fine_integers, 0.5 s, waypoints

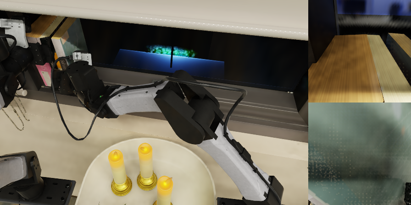R 331 290 169, 70 69 -18, 58 -70 -41, 94. L 344 346 286, 99 -7 -10, -7 -100 1, 80. Camera -217 -57 683, 66 8 -75, 12 -99 0
33086,29001,16909,-19452,-3384,-13551,9400,34422,34553,28557,22869,-655,20733,8023

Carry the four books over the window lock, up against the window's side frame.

32925,29519,13923,-19998,-3563,-12980,9377,34253,34186,26849,23085,-1066,20359,4720
